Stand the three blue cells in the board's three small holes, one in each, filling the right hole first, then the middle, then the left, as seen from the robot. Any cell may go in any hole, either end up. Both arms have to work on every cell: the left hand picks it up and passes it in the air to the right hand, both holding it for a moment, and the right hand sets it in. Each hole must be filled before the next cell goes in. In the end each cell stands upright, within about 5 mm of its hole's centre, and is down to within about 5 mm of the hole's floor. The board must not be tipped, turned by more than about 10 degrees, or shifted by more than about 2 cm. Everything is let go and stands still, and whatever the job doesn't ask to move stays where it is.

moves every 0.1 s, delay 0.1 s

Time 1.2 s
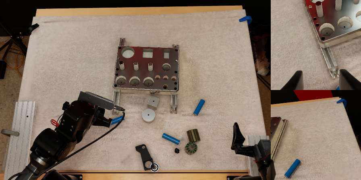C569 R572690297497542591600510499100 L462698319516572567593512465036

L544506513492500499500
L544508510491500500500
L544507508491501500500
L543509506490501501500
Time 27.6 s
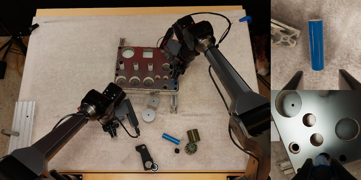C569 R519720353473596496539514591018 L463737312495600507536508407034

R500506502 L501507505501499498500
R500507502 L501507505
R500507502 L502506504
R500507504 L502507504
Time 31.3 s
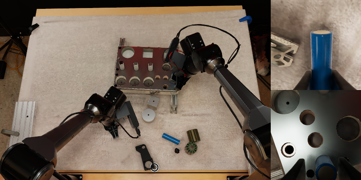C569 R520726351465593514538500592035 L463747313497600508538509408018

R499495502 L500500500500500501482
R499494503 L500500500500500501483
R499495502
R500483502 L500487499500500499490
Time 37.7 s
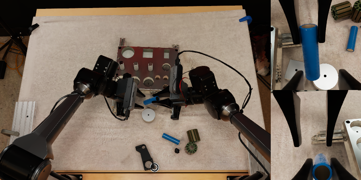C569 R503710324414551508512504599018 L493713320567574490484500401034

R517487524495505482490 L507504472507506521500
R516494525493506480490 L510506474507505522500
R515502526491506479490 L512507475506505522500
R515504526491506479490 L512507477507504521500
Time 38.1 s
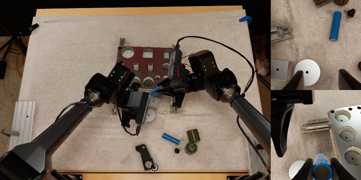C569 R506706333427568509519507598018 L497715310547588490474503403034

R514504527491506480490 L512509477507504521500
R513503527492506480490 L511513478506504522500
R513504526492506479490 L511515479506504522500
R513505526492506479490 L510516479506504522500
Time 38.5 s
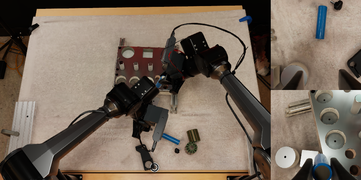C569 R509708342445583506527511596018 L502718302525597493466503406034

R511506523491506480490 L508519483506504521500
R509507519492506482490 L505519487506503519500
R508506513493505486490 L502517492506502516500
R505507507495503490490 L500510497504501510500
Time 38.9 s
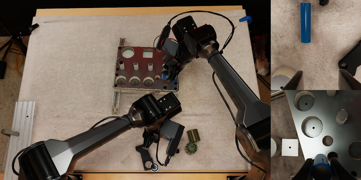C569 R512711351463593501535513593018 L505724296504600498459500409034

R503508504496502493490 L499504501503500505500
R502507503497501494490 L498501502502499502500
R501506503498501495490 L498500502
R501505503498501496490 L498500502
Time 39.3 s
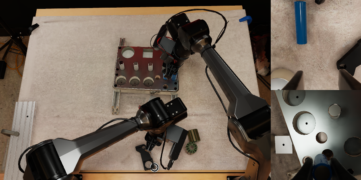C569 R512714352469595498537514592018 L505725296501600498458499409034

R502505503498501496490 L498500503502499502500
R502505502498501496490 L498500502
R502502501499501497490
hold
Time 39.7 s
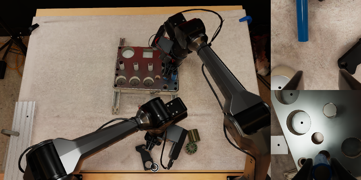C569 R512717353472596496538514591018 L505725297500600500459500409034

R501497499
R501497499
R501496499
R501497500
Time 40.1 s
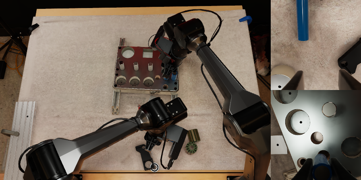C569 R512717353473596497539514591018 L504725297500600500459500409034

R501498499
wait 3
R500501500
R500502500500500499490
R500504500
R499506500
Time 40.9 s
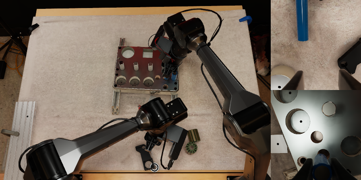C569 R512717353474596497539514591018 L504725297500600500459500409034

R499509500
R499511500
R499512502
R499511503
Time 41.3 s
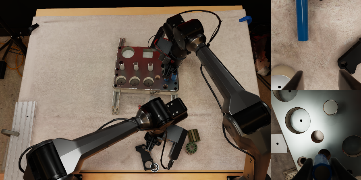C569 R512718353474597496539514591018 L504725297500600500459500409034

R498510504
R497509505
R497508506
R496507507
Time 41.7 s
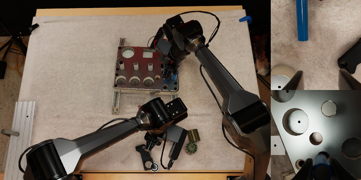C569 R512720354474596497539514591018 L504725297500600500459500409034

R498508505502500500490
R499509502504500501490
R501509499507500503490
R501505497509500505490
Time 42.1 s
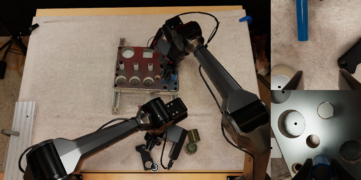C569 R512722354473596499539512591018 L504725297500600500459500409034

R501505498508500504490
R501505497508500505490
R502505497509500505490
R502505497508500505490
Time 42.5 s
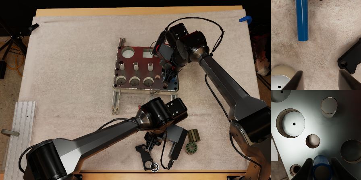C569 R512723353469595509539504592018 L504725297500600500459500409034

R502505498507500504490
R501503498504500502490
R501502499
R501502500
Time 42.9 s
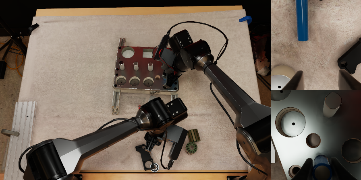C569 R513724352467593514539500592018 L504725297500600500459500409034

hold
hold
hold
hold
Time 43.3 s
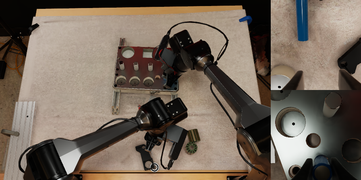C569 R513724352466593514539500592018 L504725297500600500459500409034

hold
hold
hold
R500501500500500500519
R500501499500500500519
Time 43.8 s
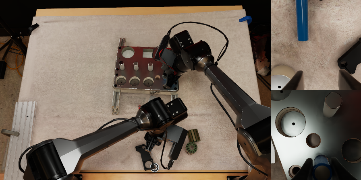C569 R513724352466593514539500592021 L504725297500600500459500409034

R500501500500500500514
hold
R499498502
R499498501
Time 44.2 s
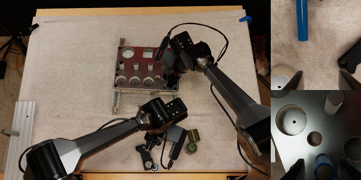C569 R513725351467593514539500592035 L504725297500600500459500409034

R499498501
R499487501500500501500 L508502502
R500476501500499502500 L517504503
R500469500502497508500 L526511505
R499466497504494514500 L531517505
R502467495504492519500 L521514503
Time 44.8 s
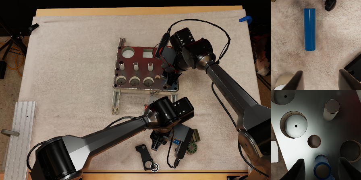C569 R512717352461591515537500593035 L511728298499600500459499409034

R505471493505491521500 L511507502
R509475490505491521500 L505501502
R512478487505491521500 L504499502
R513479485505490521500 L503499502
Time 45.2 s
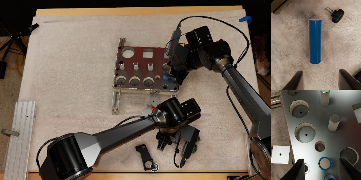C569 R515709349440579515528503596035 L514731298498600499459499409034

R514479484506490521500 L503499502
R514480484506491521500 L502500501
R513482485505492519500
R510486488504493515500
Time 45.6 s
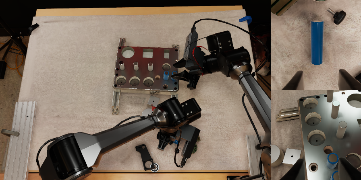C569 R520704345423563513519503598035 L514730298499600500459500409034

R508488490503494512500
R507490491503496509500
R507490491502497508500
R507491491502497507500
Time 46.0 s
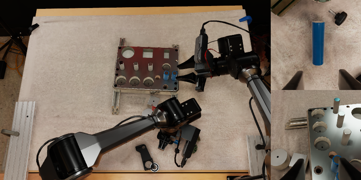C569 R522701342417554511515502599035 L514730298499600500459500409034

R507492492502497507500
R506492492501497506500
R506493492500498506500
R504495493500498504500
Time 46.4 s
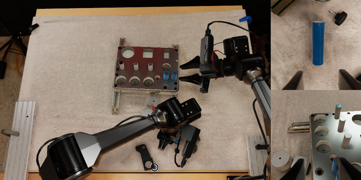C569 R524699341414549511512499599035 L514730298499600500459500409034

R502497494499499503500
R501498495
R501498495
R501497496
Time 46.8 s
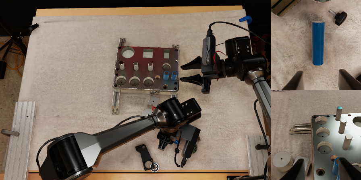C569 R525699341413548511512499599035 L514730298499600500459500409034

R501497496
R501498496
R501499497
hold
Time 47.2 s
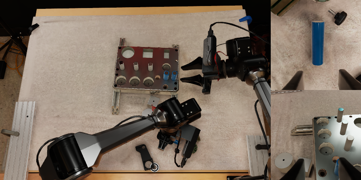C569 R525698340412547510511500599035 L514731298499600500459500409034

hold
hold
hold
L500507501
L500515502500501499500
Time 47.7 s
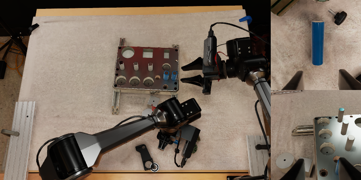C569 R525698340412547510511501599035 L514731298499600500459500409034

L500524502500503499500
L501528502500504500500
L501527502500504500500
L501519502500503500500
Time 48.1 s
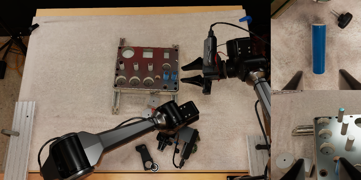C569 R525698340412547510511500599035 L514738299500600500458501409034

L500515502
L500514502
L500514501
L500513501
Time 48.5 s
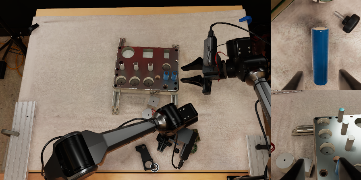C569 R525698340412547510511500599035 L514742299501600501457501410034

L500512501
L500512501
L499512501
L499511500
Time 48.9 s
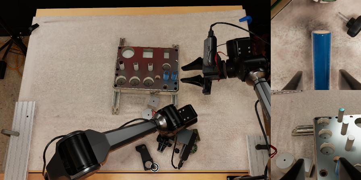C569 R525698340412547510511500599035 L515746299501600501457501410034

L499507500
L499505501
L499503501
L499503501
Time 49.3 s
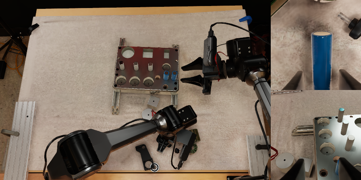C569 R525698340412547510511500599035 L514747299501600501457501410034

L499503500
L499503500
L499502500
hold
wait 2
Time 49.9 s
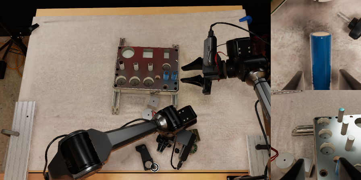C569 R525698340412547510511500599035 L514747299500600501456501410034

L500500500500500500465
L500500500500500500465
L500500500500500500480
L500500500500500500482
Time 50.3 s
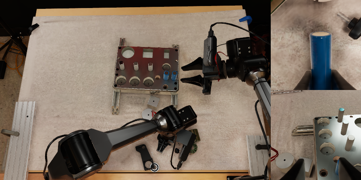C569 R525698340412547510511500599035 L514747299500600501456501410018

L500500500500500500482
L500500500500500500482
L499488501
L499476501499500499490
L498466503497497492490
L498457506496494485490
L497456509495492479490
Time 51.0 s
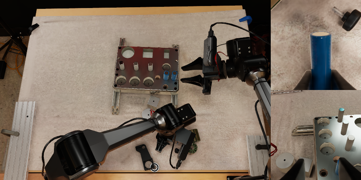C569 R525698340412547510511500599035 L513740300505600499458501409018

L495460510494492478490
L492465514493493477490
L490468518493493477490
R492501492 L488472522494493477490
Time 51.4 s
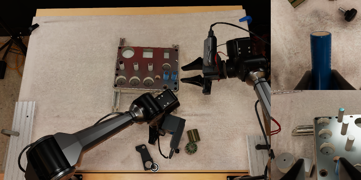C569 R525698340412547510511500599035 L510730304528596493468502405018

R484502483 L486476524495493477490
R476504475 L487481523495494478490
R470505472 L488484522496495479490
R472505475 L491486519497496482490
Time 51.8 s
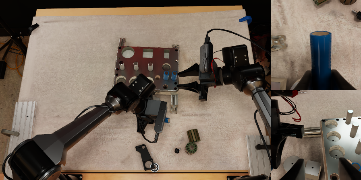C569 R519699332412546509511501599035 L504726312549587491478502403018

R471508479 L491486519497496483490
R468512481501501500500 L490485520497496482490
R470512484 L491485518497496484490
R481508492 L492482520497495482490
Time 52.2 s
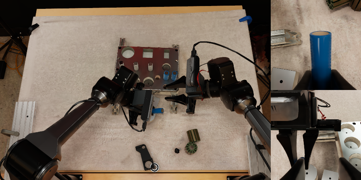C569 R510702323412547508510502599035 L500724319563577491484501401018

R491502499 L494479522496495480490
R496499502 L497482516497496484490
R493505503 L500487508498498490490
R489511504 L501493502499500495490
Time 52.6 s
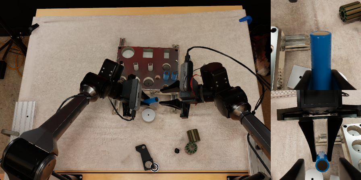C569 R508703323412546509511502599035 L498720325574567493490501401018

R487514504 L502495499498500497490
R488514504 L502496499
R490514504 L502496499
R491512504 L502496500
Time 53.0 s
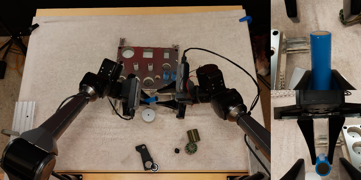C569 R504706323412546509511501599035 L499719324575565492489500401018

R491512504 L501497500
R491512503 L501498500
R491512503
R492512503
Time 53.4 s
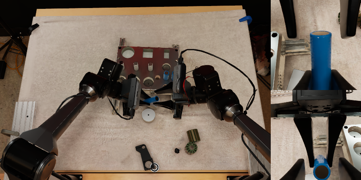C569 R502708323412546509511500599035 L499719324576565491490499401018

R494510503
R495508503
R496506502
R497505502
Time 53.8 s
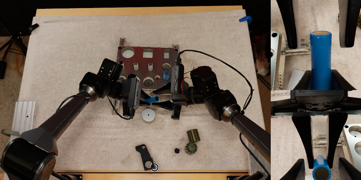C569 R502709324412546509511500599035 L499719324576565491490499401018

R497505502
R497505502
R498504502
R499503501
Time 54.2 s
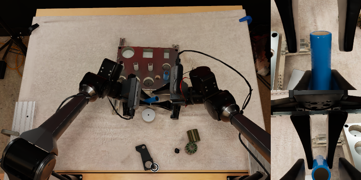C569 R501710324412547510511501599035 L499719324576565491490499401018

hold
hold
hold
hold
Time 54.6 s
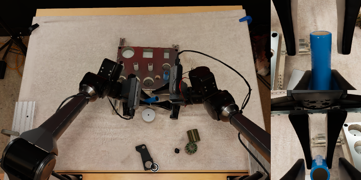C569 R501710324412547510512500599035 L499719324576565491490499401018

R500500500500500500464
R500500500500500500464
R500500500500500500480
R500500501500500500483
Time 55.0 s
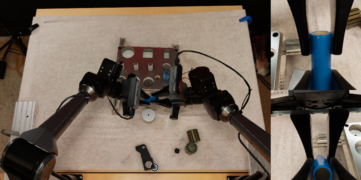C569 R501710324412547510511501599018 L499719324576565492490499401018

R500500501500500500483
R501500501500500500483
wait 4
L500500500500500500518
L500500500500500500518
L500500500500500500514
R499498499
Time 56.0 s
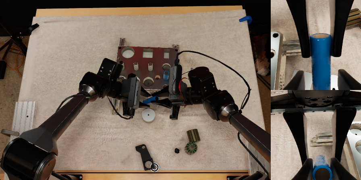C569 R501711324412547509511501599018 L499718324576564492490499401034

R499497500
R500498500
R500498500
R500498500 L491494501
R500498500 L483488502
R505493502500501499490 L474479502
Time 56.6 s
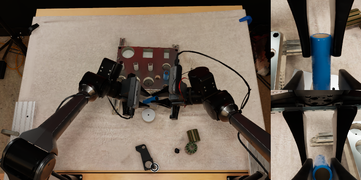C569 R501711324412547509511501599018 L497717325576564492491499400034

R509488505499501497490 L468474501
R510487506499501497490 L473478499
R510487512498503492490 L473478499
R509489517496504488490 L470477499500502501500
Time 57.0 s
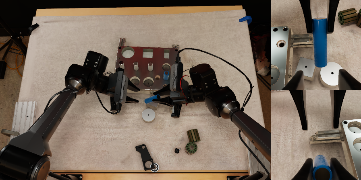C569 R503709325414551509512503599018 L488709326576564493491499400034

R508492516496504488490 L475480498
R508498520494505485490 L484488497
R507504523492506482490 L493495496
R506505526491507480490 L498499496
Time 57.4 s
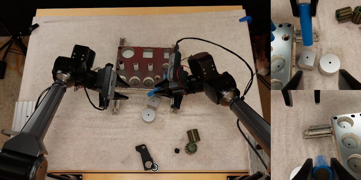C569 R504705332424564509517506598018 L482704327576565492490500400034

R506505526491507479490 L499499497
R504506525491506479490 L500499498
R503507525491506479490 L500499498
R502509524490506479490 L500499498
